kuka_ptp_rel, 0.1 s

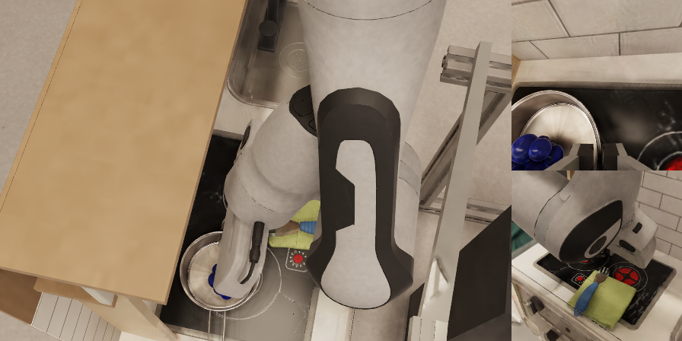R joints -22 42 18 -152 -7 211 38, 416 39 31, 33 21 -92, 8 -98 -19, 7. Camera 332 261 808, 8 -37 -92, -98 -21 0

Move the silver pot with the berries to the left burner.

PTP_REL {A1 -0.28, A2 0.06, A3 0.34, A4 0.02, A5 0.46, A6 -0.01, A7 -0.54}
GRIP(23.9)
